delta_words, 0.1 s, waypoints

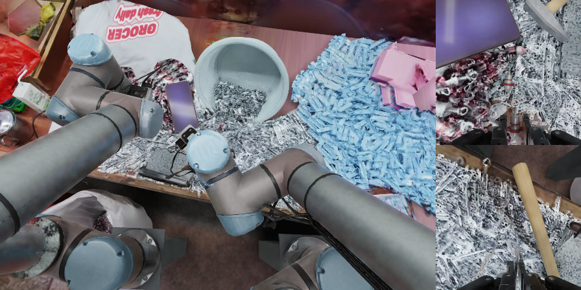R -34 687 207, -2 97 24, -97 4 -23, 8. L -278 690 352, -1 100 -1, -19 -1 -98, 21. Camera 753, -2 94 35, 100 3 0

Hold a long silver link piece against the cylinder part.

R left 1 away 1 tipaway 0 close 7 L up 6 away 1 tipaway 0 close 21
